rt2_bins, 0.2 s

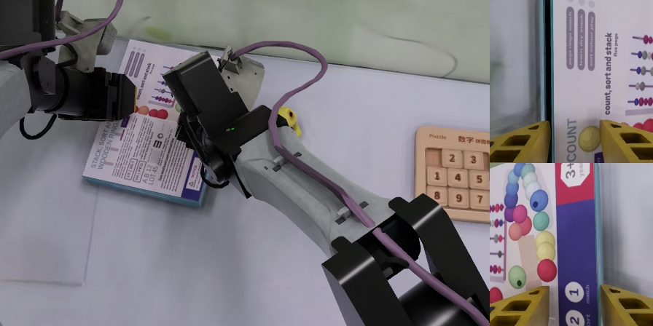R 400 85 45, 49 23 -84, -12 -94 -33, 33. L 418 222 50, 36 -34 -87, -9 -94 34, 34. Camera 56 -2 817, 35 4 -94, 11 -99 0

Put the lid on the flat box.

0 128 128 128 128 128 128 163 128 128 128 128 128 128 164
